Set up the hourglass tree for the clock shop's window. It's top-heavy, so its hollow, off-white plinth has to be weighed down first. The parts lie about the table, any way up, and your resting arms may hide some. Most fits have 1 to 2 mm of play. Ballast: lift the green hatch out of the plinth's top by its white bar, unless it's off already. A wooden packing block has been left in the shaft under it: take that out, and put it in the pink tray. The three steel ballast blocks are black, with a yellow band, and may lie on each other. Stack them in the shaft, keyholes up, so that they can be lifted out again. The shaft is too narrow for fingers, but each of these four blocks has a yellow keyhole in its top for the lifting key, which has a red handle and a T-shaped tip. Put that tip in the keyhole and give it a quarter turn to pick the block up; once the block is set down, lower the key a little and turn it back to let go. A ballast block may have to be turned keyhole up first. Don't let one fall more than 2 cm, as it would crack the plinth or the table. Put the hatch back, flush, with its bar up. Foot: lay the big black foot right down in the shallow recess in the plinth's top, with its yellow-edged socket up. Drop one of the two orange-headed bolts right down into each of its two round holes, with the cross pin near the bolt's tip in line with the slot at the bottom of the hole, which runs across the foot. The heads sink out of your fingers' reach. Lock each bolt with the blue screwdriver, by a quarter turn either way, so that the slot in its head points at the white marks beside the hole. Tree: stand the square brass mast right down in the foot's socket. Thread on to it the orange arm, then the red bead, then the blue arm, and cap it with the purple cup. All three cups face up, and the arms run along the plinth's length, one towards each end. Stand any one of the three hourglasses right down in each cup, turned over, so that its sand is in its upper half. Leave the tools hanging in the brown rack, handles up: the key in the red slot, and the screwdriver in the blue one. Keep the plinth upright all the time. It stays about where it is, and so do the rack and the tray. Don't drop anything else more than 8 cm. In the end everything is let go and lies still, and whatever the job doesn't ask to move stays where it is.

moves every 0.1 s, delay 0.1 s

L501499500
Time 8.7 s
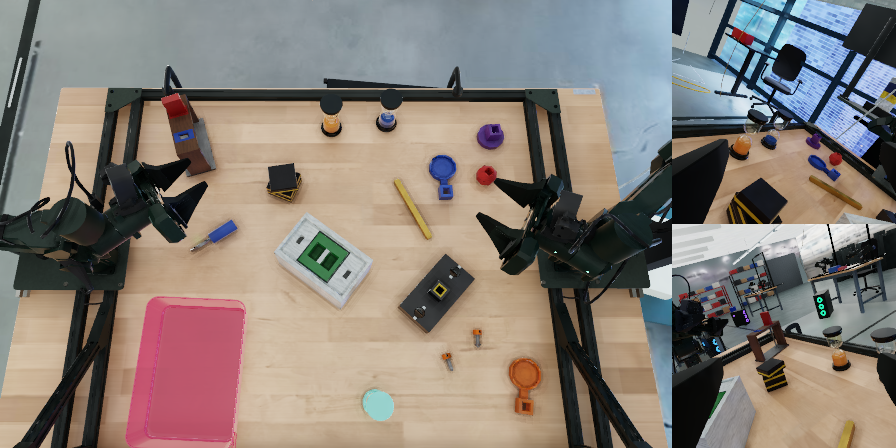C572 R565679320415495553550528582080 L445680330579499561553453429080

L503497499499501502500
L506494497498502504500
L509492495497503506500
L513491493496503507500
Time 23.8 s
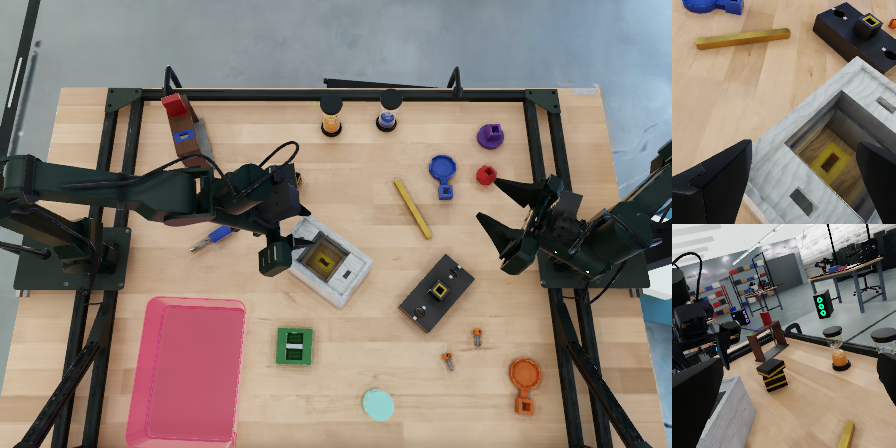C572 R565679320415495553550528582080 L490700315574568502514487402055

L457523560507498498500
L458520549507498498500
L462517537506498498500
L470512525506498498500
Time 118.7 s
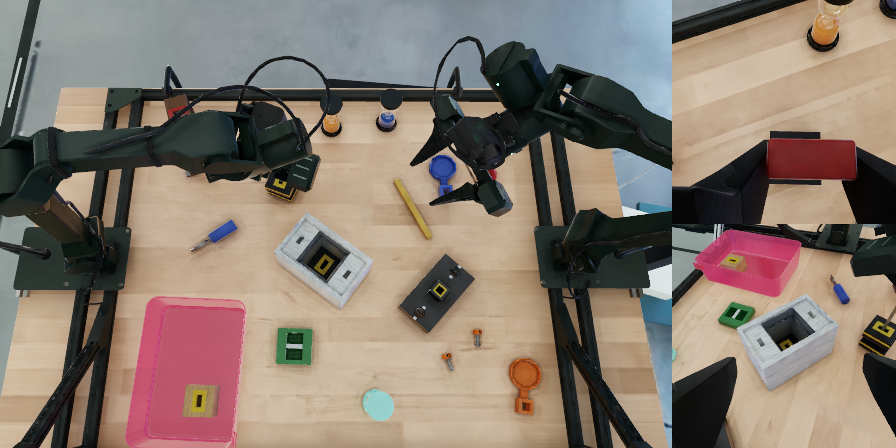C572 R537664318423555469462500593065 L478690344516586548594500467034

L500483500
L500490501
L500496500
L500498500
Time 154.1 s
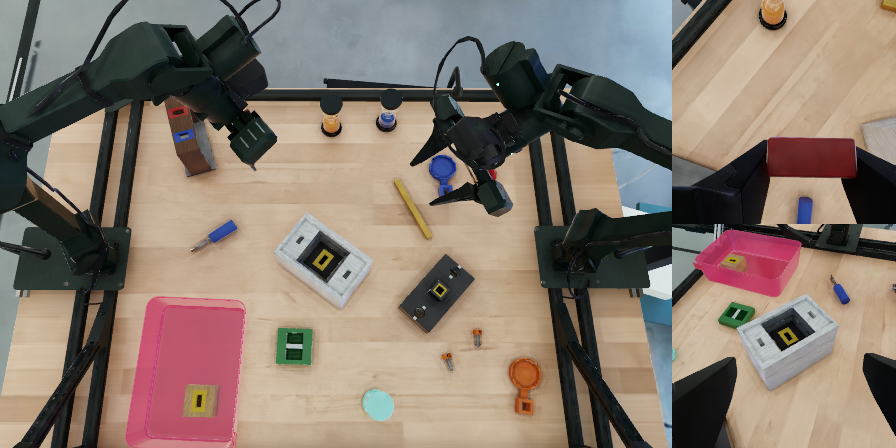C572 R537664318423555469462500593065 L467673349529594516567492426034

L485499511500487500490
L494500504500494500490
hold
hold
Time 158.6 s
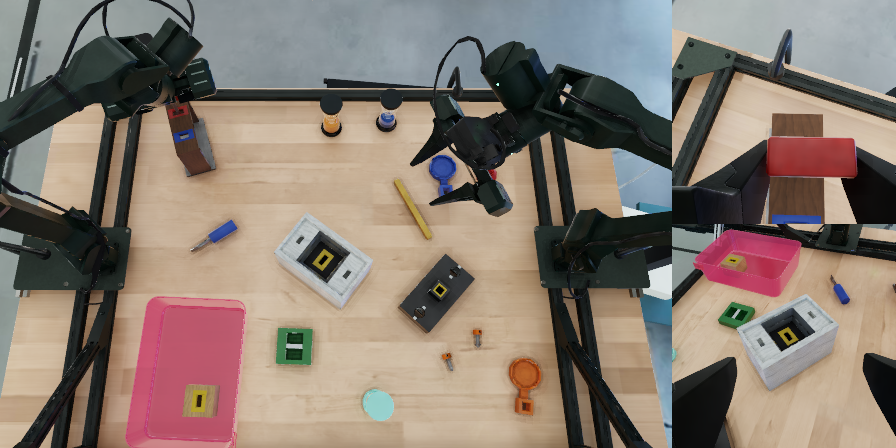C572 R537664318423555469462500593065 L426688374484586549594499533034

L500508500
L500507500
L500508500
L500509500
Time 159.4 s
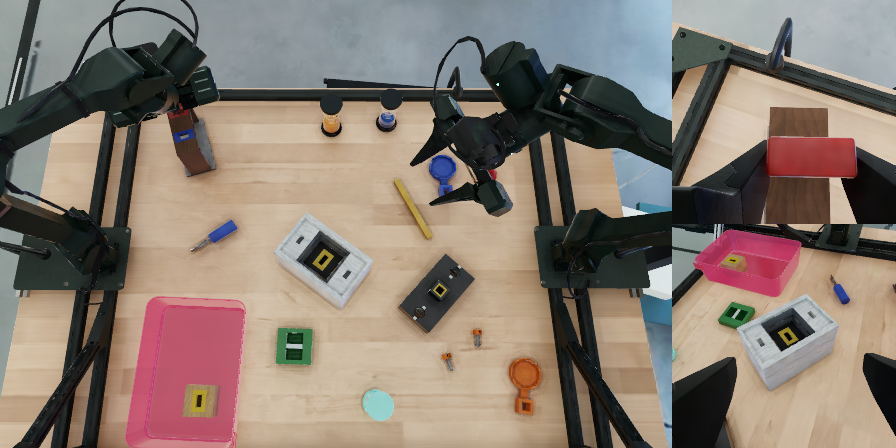C572 R537664318423555469462500593065 L426693374484586549594499533034

L500506500
L500505500
L500505500
L500505500
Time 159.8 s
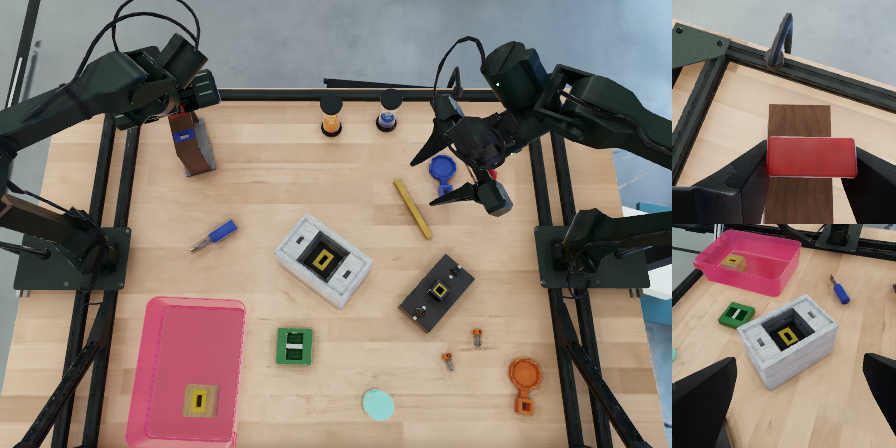C572 R537664318423555469462500593065 L426695374484586549594499533034

L500505500
L500505500
L500505500
L500504500
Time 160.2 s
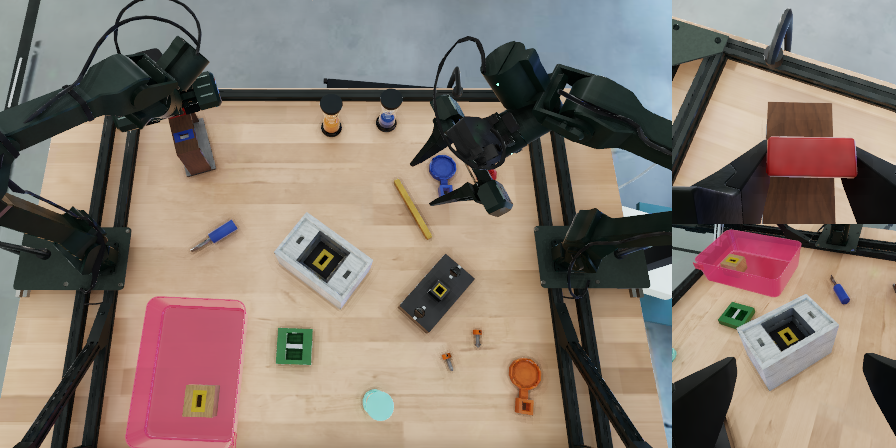C572 R537664318423555469462500593065 L426697374484586549594499533034

L500504500
L500503500
L499503500
L499504500
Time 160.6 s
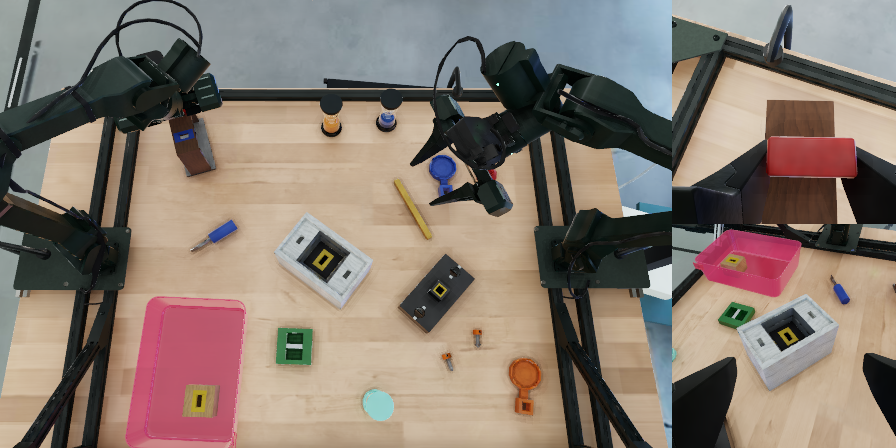C572 R537664318423555469462500593065 L426699374484586549594499533034

L500504500
L500502499
L500502499
hold
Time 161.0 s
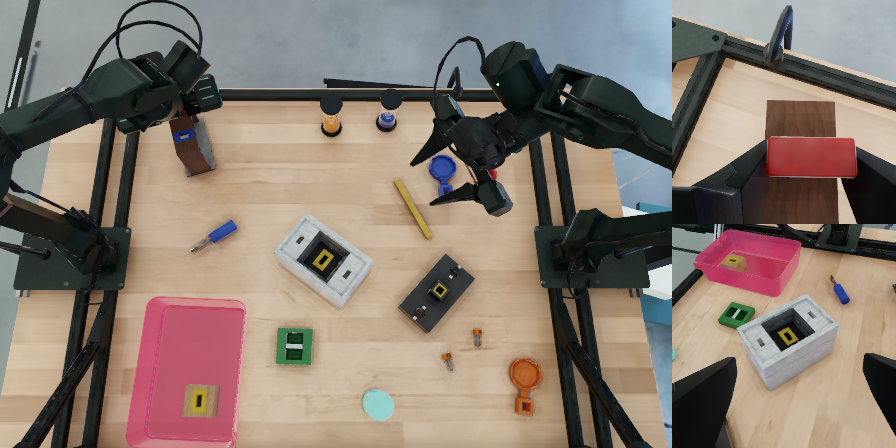C572 R537664318423555469462500593065 L426699375484585550594499533034

hold
hold
L499502499
hold
L500501500500500501514
L499501500500500501512
L500502499500500500510
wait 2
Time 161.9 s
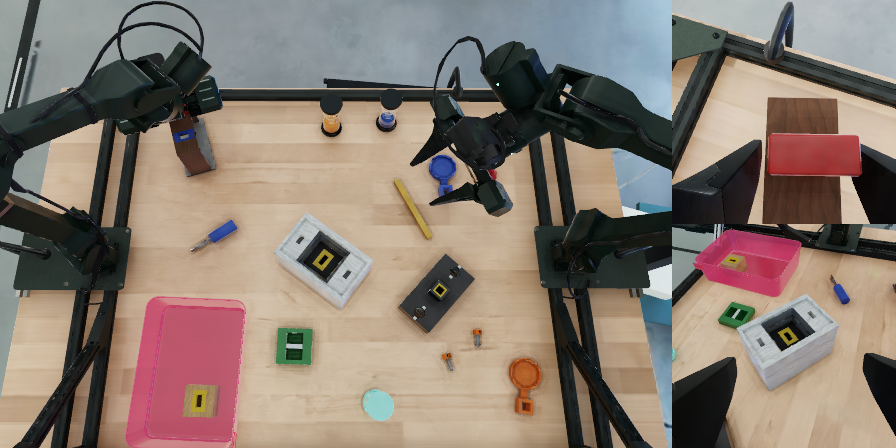C572 R537664318423555469462500593065 L426700374483585549594500533045

hold
L501495498
L501492495
L502490494
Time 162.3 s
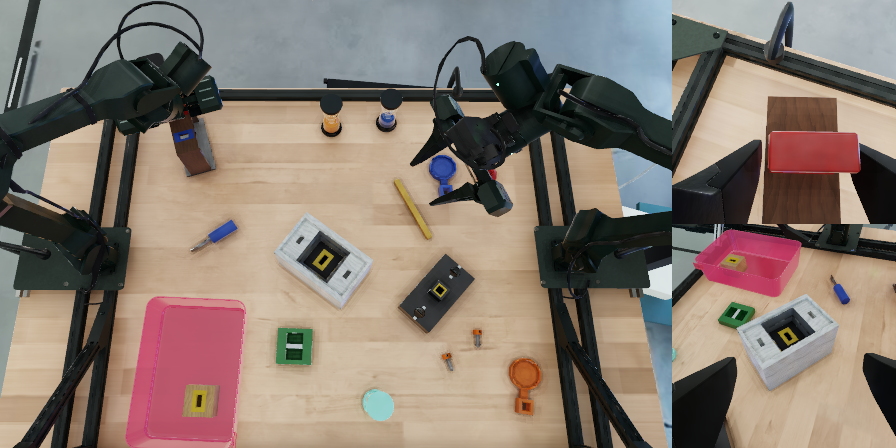C572 R537664318423555469462500593065 L426699374483585549594499533045

L502490494
L502489494500500500510
L502488493500500500510
L502488493500500500507
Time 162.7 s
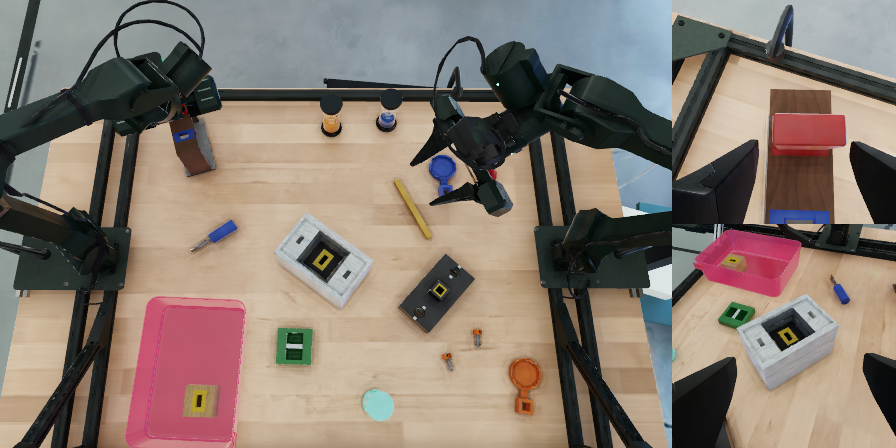C572 R537664318423555469462500593065 L427695371483585549594499533051

L502488493
L501493496
L501497499
hold
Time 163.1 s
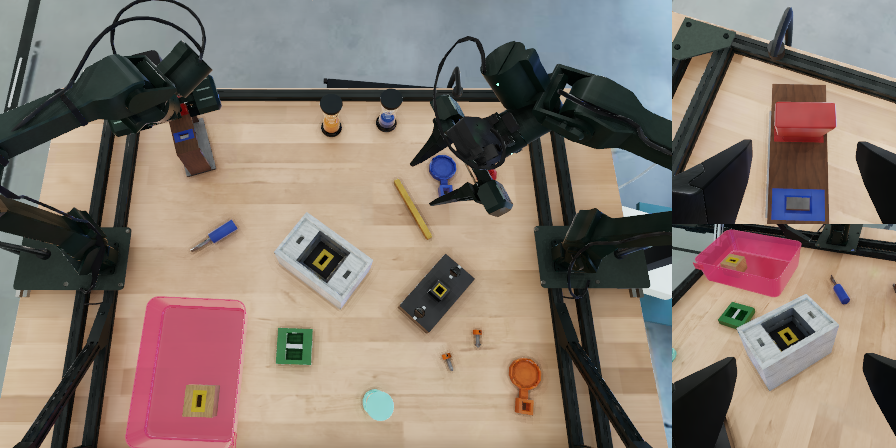C572 R537664318423555469462500593065 L428691369483585549594500533055

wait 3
L504500498499503501500
L517500493498509502500
L534501485495518502500
L549503475493528504500
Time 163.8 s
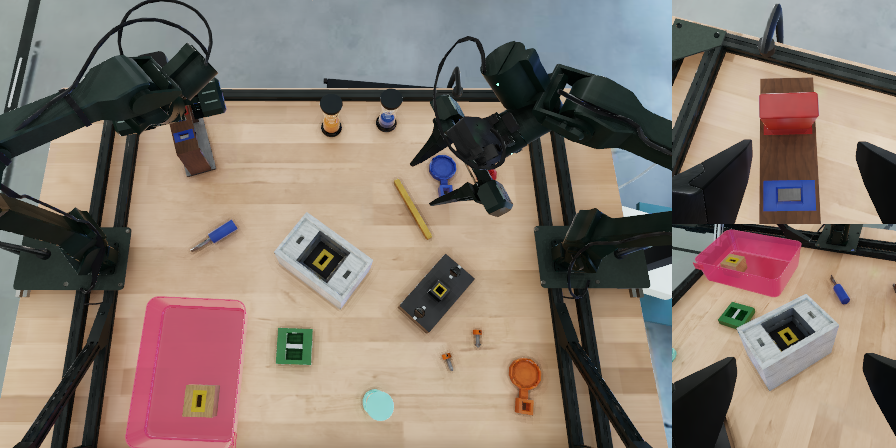C572 R537664318423555469462500593065 L432691368486586549597501526055

L558504462491535505500
L564504450490540507500
L565504438490544507500
L562505427490547508500
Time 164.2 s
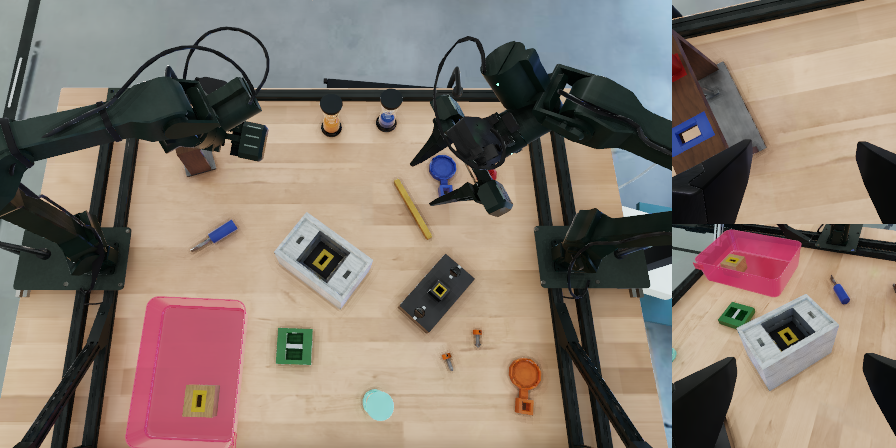C572 R537664318423555469462500593065 L455693351502592540597509476055

L555506418491548508500
L544505414492546508500
L533505415493543507500
L522505421494538506500
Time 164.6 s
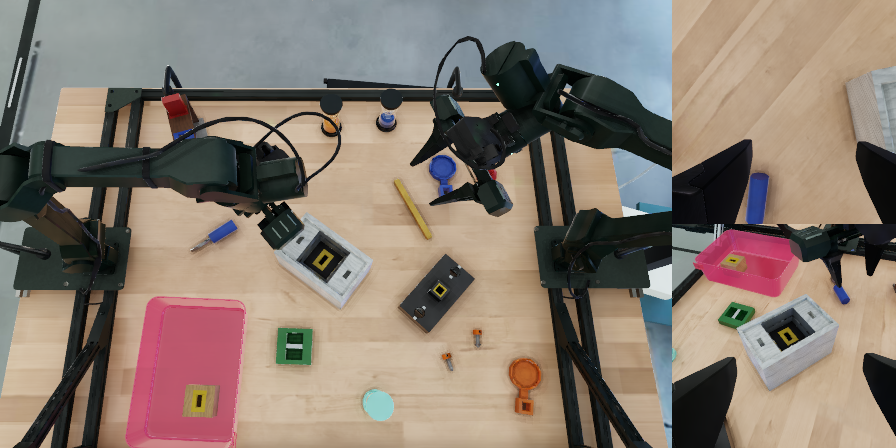C572 R537664318423555469462500593065 L476695319513597523561510421055

L513505432495533505500
L507504448496525504500
L503502469498515503500
L501501487499505501500
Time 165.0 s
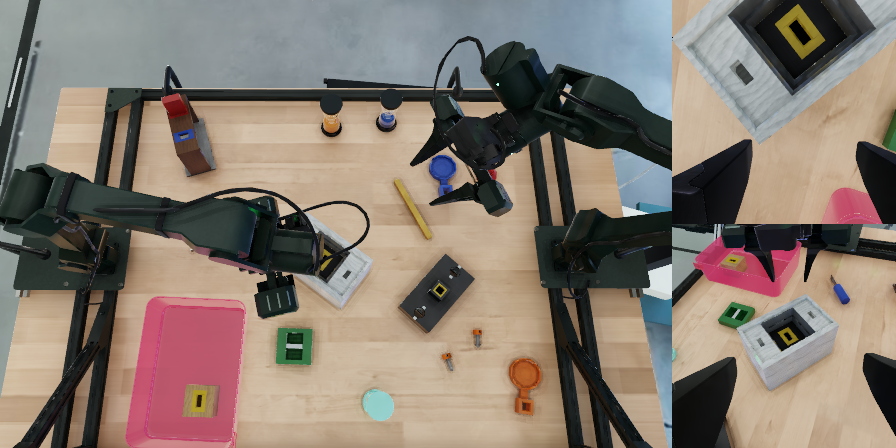C572 R537664318423555469462500593065 L481697294513599510523507403055

L500500497
hold
hold
hold
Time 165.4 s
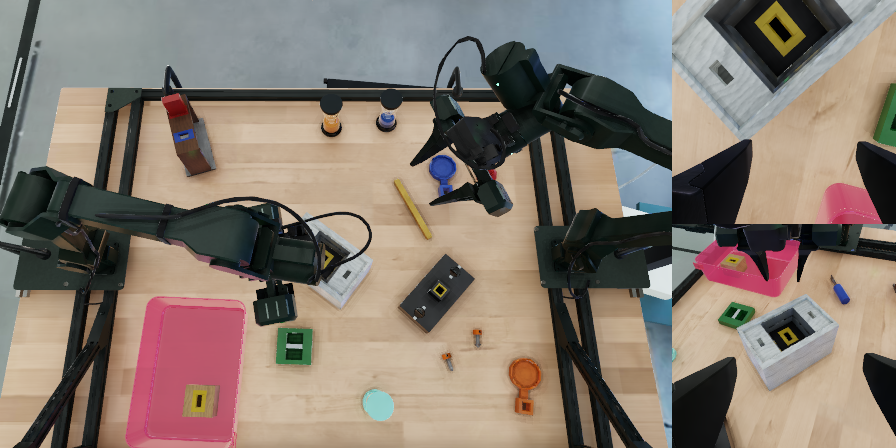C572 R537664318423555469462500593065 L481697292512599509521507402055

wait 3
L505511482499504501500
L514537440496513501500
L513558405494519502500
L504552416495516502500
L500525459497508501500
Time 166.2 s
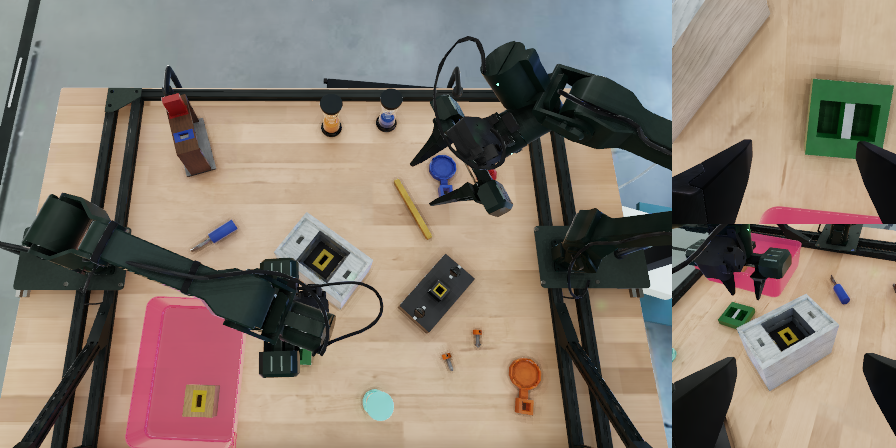C572 R537664318423555469462500593065 L484712268512599502503502400055

L501505493
L501499501
hold
hold
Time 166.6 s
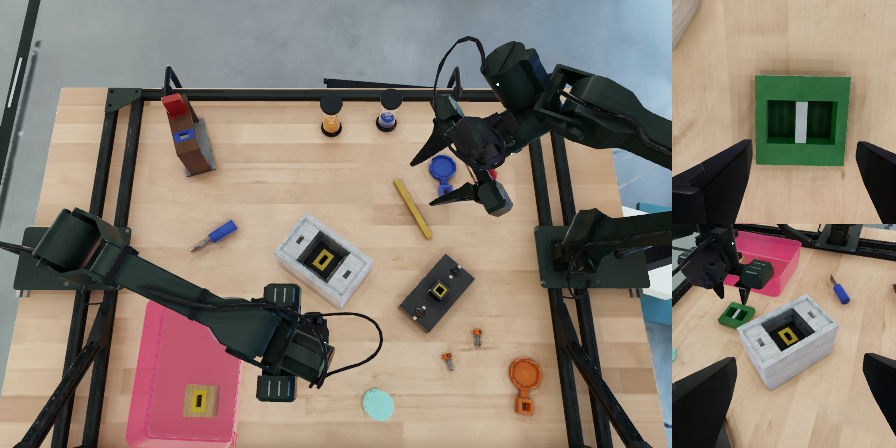C572 R537664318423555469462500593065 L484716262511599500500500400055

hold
hold
L501505500500500500469
L502510500500500500469
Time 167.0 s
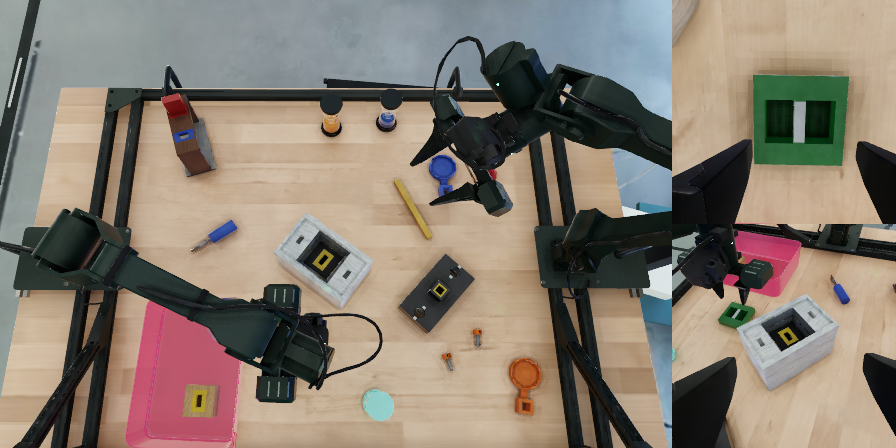C572 R537664318423555469462500593065 L484716262511599500500500400050

L502513500500500500480
L502513501
L501513500
L502513501
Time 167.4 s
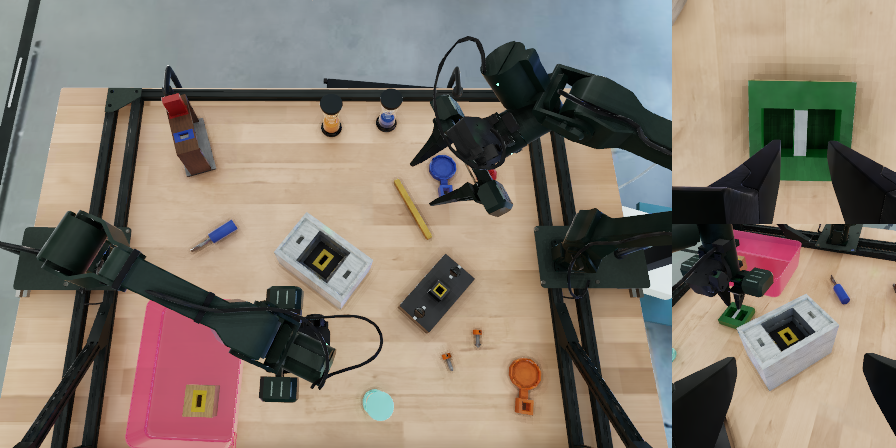C572 R537664318423555469462500593065 L484721262511599500500500400025

L502512500
L502512500
L502510501
L501508501
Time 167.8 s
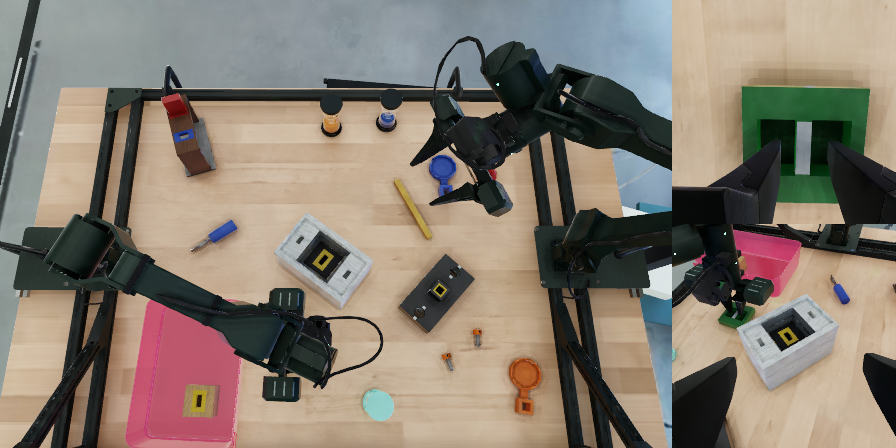C572 R537664318423555469462500593065 L485726262511599500500500400025

L501506501
L501505500
L500503500
hold
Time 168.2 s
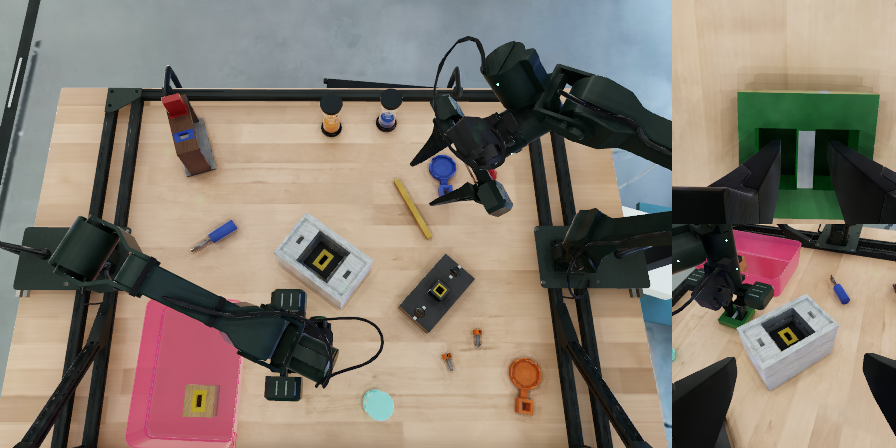C572 R537664318423555469462500593065 L485728262511599500500500400025

L500501500500500500476
L501501500500500500476
L500500500500500500487
L500500500500500500493
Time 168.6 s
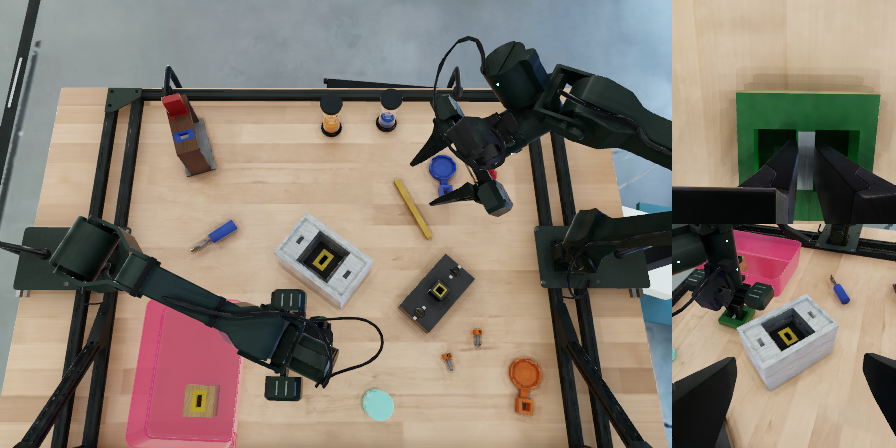C572 R537664318423555469462500593065 L485728262511599500500500400008

L500500500500500500493
L500500500500500500493
L500495500
L500491501
L500487500
L500486500
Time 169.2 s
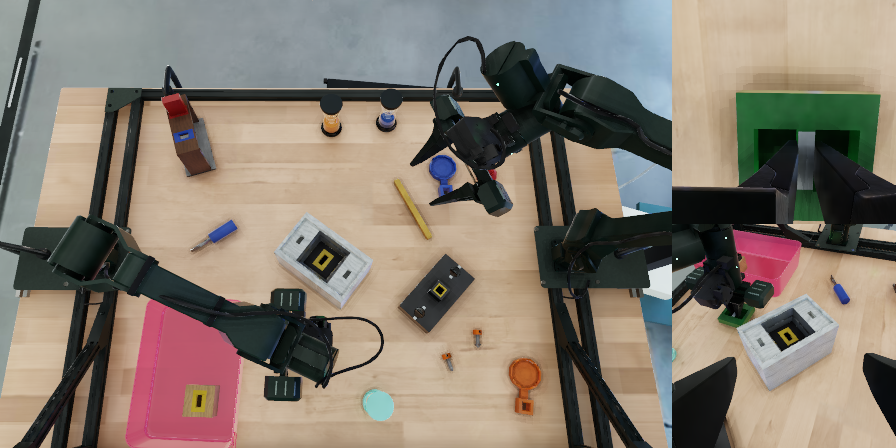C572 R537664318423555469462500593065 L485727262511599500500500400008

L500487500
L500487500
L500486500
L500487500
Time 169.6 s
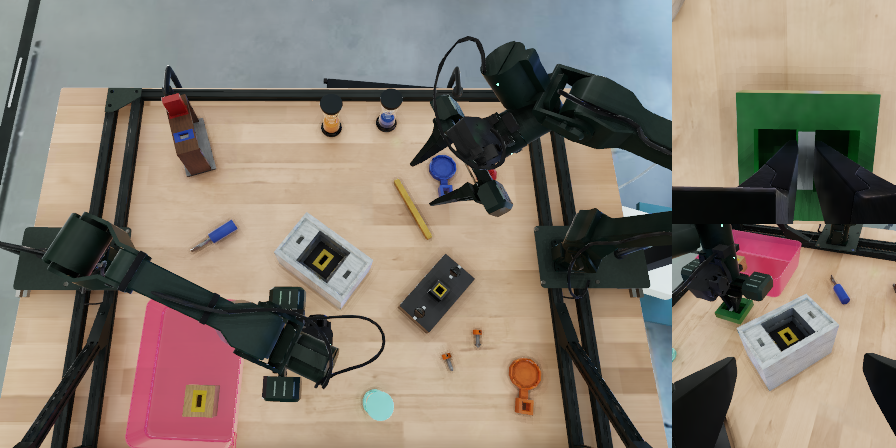C572 R537664318423555469462500593065 L485722262511599500500500400008

L500492500
L501497500
L501499500
hold
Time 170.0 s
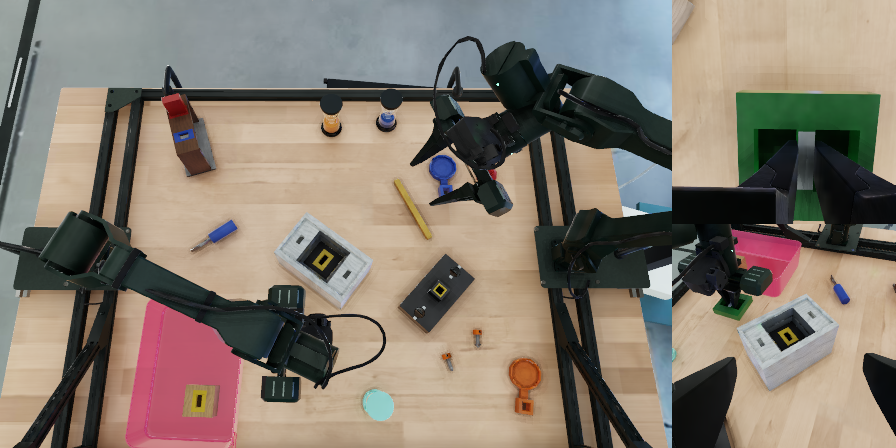C572 R537664318423555469462500593065 L485719262511599500500500400008

hold
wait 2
R496502500500499501500
R488510503499495502500
R477521505498489503500
